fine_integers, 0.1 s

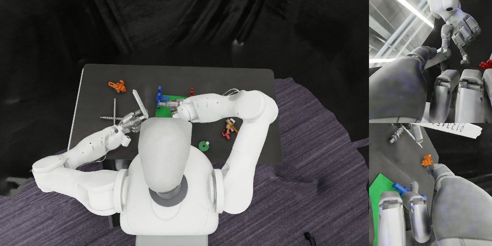R 418 51 173, 5 94 -34, -32 33 89, 34, tips -40 -78 198, -37 -119 196, -17 -77 100, 3 -78 93, 23 -84 83. L 360 132 188, 1 -88 47, 71 -33 -63, 18, tips -42 81 195, -41 107 195, -20 75 101, 1 77 96, 18 80 85. Camera -9 -42 1240, 30 -2 -95, -2 -100 1
41793,5121,17300,-3536,23733,16545,3423,-4033,-7752,19757,-3729,-11855,19627,-1723,-7734,9981,272,-7842,9318,2263,-8373,8338,35961,13216,18808,4966,12445,-20718,1760,-4219,8136,19523,-4093,10744,19541,-1965,7494,10057,78,7699,9567,1806,8033,8535

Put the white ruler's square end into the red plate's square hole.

41234,5741,18097,-4792,23718,16554,3604,-4035,-7758,19756,-3715,-11813,19615,-1723,-7734,9981,272,-7841,9318,2263,-8373,8338,35797,12026,18686,3910,12170,-20753,0,-4222,8127,19528,-4093,10745,19542,-1965,7493,10058,82,7694,9573,1801,8042,8529
